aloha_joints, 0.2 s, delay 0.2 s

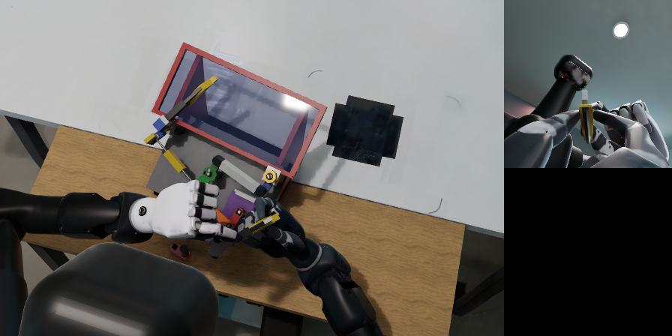R joints -33 -23 42 3 97 4 45, 338 -51 312, -42 15 90, 62 77 15, 11, tips 1 93 167, 1 129 179, -12 97 120, -32 101 120, -51 103 119. L joints -52 41 -61 -26 33 -3 41, 291 -26 341, 10 -98 -18, -9 -19 98, 10, tips -13 113 154, -13 152 159, 5 116 106, 20 117 104, 41 119 105. Camera -16 -147 1315, 39 13 -91, 31 -95 0
[-0.913, 0.712, -1.058, -0.457, 0.570, -0.059, 0.722, 0.11, -0.013, 0.113, 0.154, -0.013, 0.152, 0.159, 0.005, 0.116, 0.106, 0.020, 0.117, 0.104, 0.041, 0.119, 0.105, -0.574, -0.399, 0.726, 0.055, 1.698, 0.070, 0.788, 0.12, 0.001, 0.093, 0.167, 0.001, 0.129, 0.179, -0.012, 0.097, 0.120, -0.032, 0.101, 0.120, -0.051, 0.103, 0.119]

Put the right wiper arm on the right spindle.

[-0.913, 0.712, -1.058, -0.457, 0.569, -0.059, 0.722, 0.00, -0.013, 0.113, 0.154, -0.013, 0.152, 0.159, 0.005, 0.116, 0.106, 0.020, 0.117, 0.104, 0.041, 0.119, 0.105, -0.575, -0.416, 0.727, 0.034, 1.705, 0.086, 0.773, 0.00, 0.001, 0.093, 0.167, 0.001, 0.130, 0.179, -0.012, 0.097, 0.120, -0.032, 0.101, 0.120, -0.051, 0.103, 0.119]
